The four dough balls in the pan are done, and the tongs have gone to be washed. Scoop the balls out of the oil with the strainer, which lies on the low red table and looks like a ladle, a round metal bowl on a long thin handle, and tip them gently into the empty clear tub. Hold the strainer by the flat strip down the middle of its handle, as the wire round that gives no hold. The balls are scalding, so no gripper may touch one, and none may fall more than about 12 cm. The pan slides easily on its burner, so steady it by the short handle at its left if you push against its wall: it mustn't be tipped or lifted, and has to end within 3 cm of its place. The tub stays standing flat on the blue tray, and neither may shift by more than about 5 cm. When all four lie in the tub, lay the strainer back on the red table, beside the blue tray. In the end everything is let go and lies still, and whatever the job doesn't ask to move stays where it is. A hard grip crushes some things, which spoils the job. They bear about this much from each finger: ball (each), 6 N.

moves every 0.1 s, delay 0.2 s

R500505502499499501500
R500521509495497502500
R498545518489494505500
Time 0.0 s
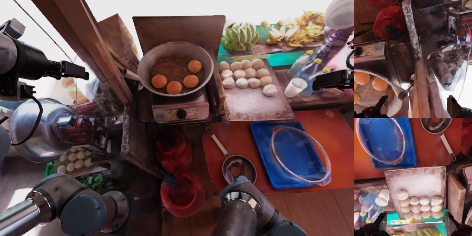C562 R595585316508586551401503510087 L417588335508587549401503511087

R493576528481491507500
R483607536473487508500
R468637539465483507500
R470614530471486505500
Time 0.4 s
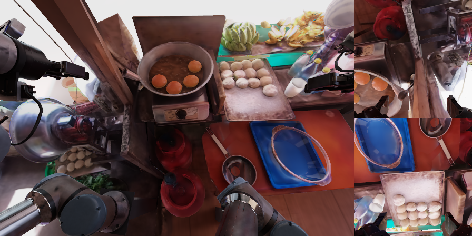C562 R595594320503590544400500506087 L417588335508587549401503511087

R455631525467483502500
R464596515476487500500
R450617508471483498500
R437636497467479494500
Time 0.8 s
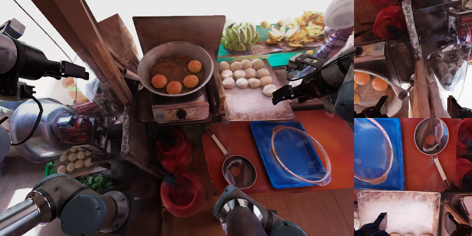C562 R588624328494598519400495494087 L417588335508587549401503511087

R446613494472482494500
R437625481469478491500
R453591482478484493500
R447601471476480490500
